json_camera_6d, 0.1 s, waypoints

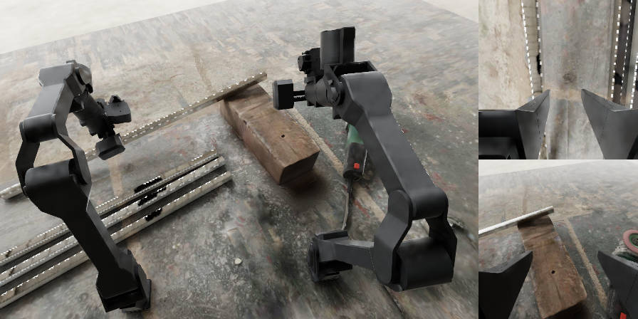R 160 -167 636, -10 -26 96, 99 -12 7, 86. L -357 -51 747, 6 47 88, 49 76 -43, 39. Camera 709, 1 -57 -82
{"right": {"position": [0.160, -0.167, 0.636], "rotation": [-0.097, -0.958, -0.269, 0.990, -0.121, 0.073], "gripper": 0.086}, "left": {"position": [-0.357, -0.051, 0.747], "rotation": [0.872, -0.453, 0.184, 0.486, 0.759, -0.434], "gripper": 0.039}}

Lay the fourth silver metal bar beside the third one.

{"right": {"position": [0.160, -0.167, 0.636], "rotation": [-0.098, -0.958, -0.270, 0.990, -0.121, 0.073], "gripper": 0.086}, "left": {"position": [-0.328, -0.100, 0.770], "rotation": [0.876, -0.458, 0.148, 0.475, 0.772, -0.423], "gripper": 0.039}}
